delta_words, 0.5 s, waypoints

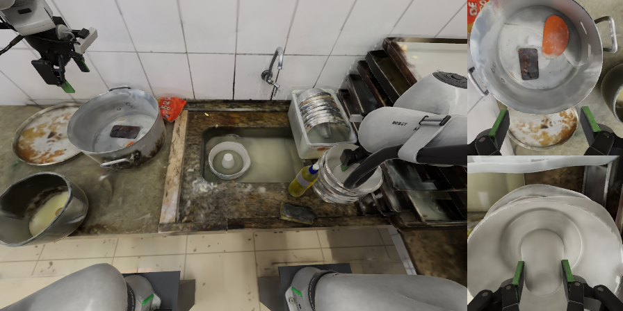R 424 553 299, 1 100 -1, 100 -1 4, 50. L -440 393 479, -1 100 0, -5 0 -100, 90. Camera 864, 4 86 52, 100 -5 0

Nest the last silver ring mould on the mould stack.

R left 1 down 14 away 1 tipaway 0 close 30 L right 0 tipaway 0 open 1
